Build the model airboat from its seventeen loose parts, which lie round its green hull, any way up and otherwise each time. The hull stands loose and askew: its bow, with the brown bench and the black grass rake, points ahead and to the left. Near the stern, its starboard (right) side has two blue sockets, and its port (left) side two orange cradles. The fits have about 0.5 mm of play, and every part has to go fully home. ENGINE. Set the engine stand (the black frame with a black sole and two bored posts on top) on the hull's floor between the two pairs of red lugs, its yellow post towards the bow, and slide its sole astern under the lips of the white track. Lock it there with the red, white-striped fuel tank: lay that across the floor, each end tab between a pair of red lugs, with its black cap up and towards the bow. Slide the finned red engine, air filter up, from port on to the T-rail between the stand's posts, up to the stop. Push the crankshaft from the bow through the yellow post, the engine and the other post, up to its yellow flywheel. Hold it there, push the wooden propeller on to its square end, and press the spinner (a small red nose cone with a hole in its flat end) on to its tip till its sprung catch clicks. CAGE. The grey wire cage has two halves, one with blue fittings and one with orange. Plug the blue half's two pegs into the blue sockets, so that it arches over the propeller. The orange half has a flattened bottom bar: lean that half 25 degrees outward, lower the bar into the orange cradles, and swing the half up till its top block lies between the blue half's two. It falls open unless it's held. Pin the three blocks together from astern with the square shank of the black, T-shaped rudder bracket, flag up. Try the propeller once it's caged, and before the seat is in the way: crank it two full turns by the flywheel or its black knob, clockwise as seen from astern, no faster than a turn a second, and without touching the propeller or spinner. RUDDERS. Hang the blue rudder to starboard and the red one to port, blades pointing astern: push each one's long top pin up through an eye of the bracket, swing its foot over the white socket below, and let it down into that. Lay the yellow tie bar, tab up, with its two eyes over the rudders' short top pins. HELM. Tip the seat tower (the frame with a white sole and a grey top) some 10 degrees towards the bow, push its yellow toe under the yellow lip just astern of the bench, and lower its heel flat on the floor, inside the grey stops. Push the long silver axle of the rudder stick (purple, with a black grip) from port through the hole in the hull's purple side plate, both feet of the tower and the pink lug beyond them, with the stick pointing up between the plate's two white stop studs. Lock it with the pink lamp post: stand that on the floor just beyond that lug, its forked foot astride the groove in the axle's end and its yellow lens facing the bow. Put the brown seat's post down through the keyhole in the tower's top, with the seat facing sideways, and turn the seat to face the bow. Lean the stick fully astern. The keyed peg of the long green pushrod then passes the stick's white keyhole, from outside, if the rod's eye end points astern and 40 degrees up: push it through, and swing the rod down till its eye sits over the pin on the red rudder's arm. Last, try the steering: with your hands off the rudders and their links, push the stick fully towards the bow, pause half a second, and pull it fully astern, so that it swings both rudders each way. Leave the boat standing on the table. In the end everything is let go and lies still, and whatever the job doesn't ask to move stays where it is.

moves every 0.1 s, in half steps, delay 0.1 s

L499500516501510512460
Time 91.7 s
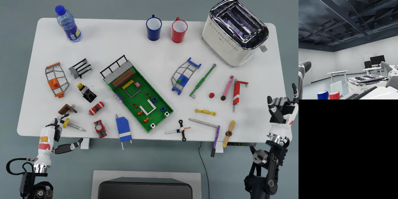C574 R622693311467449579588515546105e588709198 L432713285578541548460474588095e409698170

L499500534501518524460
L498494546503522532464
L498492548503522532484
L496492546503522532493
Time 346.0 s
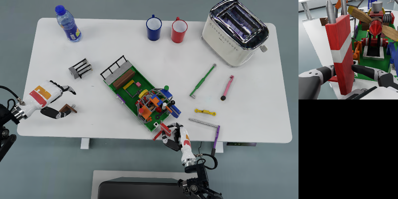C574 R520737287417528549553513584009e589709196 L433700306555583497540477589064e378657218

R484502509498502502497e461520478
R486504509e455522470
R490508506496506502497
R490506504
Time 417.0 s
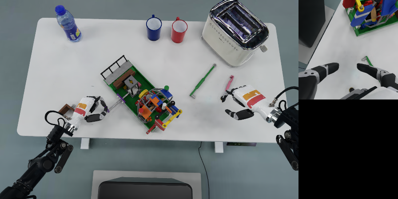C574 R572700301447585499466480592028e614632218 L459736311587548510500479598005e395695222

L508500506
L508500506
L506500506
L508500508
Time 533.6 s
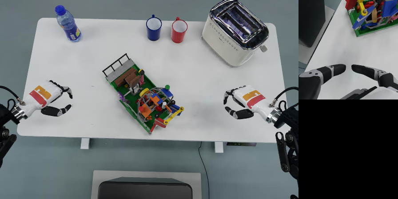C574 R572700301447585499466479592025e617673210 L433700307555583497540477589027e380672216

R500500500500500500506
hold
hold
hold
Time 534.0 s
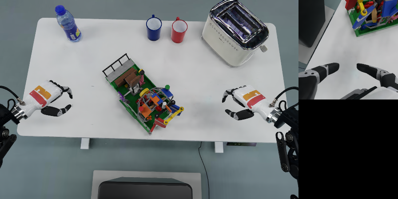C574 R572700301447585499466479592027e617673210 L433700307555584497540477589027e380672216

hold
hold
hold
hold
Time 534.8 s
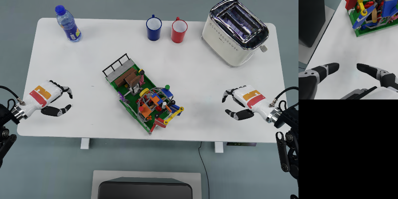C574 R572700301447585499466479592027e617673210 L433700307555584497540477589027e380672216

hold
hold
hold
hold
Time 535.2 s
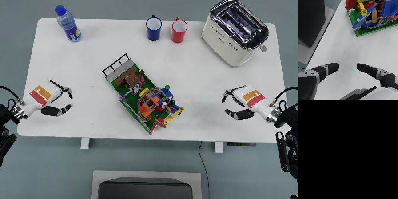C574 R572700301447585499466479592027e617673210 L433700307555584497540477589027e380672216

done
